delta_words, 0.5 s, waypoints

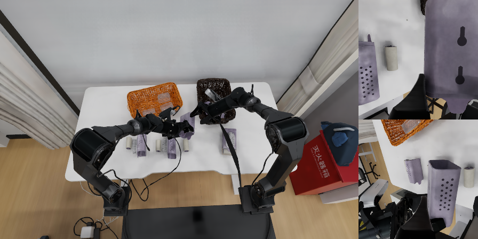R 92 790 463, -71 70 -3, 70 70 -14, 63. L 35 821 409, 66 72 21, 73 -68 3, 72. Camera 1014, 1 87 50, 100 -1 0

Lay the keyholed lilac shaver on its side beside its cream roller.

R left 45 down 43 away 3 tipaway 1 tipleft 1 close 1 L right 0 close 41
